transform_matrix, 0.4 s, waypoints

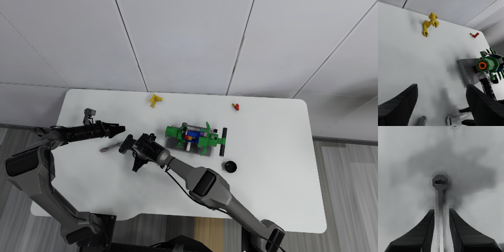R 290 168 20, 6 19 -98, 92 -39 -2, 20. L 393 278 89, 39 -79 -48, -41 -61 68, 70. Camera 58 -45 958, 38 3 -92, 5 -100 -1
right matrix: 0.381 0.922 0.061 0.290 0.903 -0.386 0.189 0.168 0.198 -0.017 -0.980 0.020; gripper: 0.020
left matrix: 0.825 -0.408 0.390 0.393 0.068 -0.614 -0.786 0.278 0.561 0.675 -0.479 0.089; gripper: 0.070

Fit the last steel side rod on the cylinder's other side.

right matrix: 0.381 0.923 0.059 0.290 0.904 -0.385 0.187 0.168 0.195 -0.018 -0.981 0.009
left matrix: 0.826 -0.411 0.385 0.394 0.062 -0.613 -0.787 0.278 0.560 0.674 -0.482 0.088
